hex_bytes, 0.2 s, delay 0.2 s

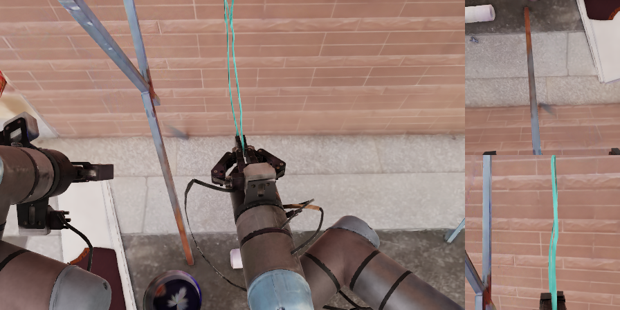R 17 550 328, -15 31 94, 99 4 14, 5. L -286 593 296, 2 88 48, -100 1 2, 88. Camera 1631, 0 87 49, 100 0 0

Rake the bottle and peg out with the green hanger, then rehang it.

8007FB7FF800800800FFF800800800800800800000
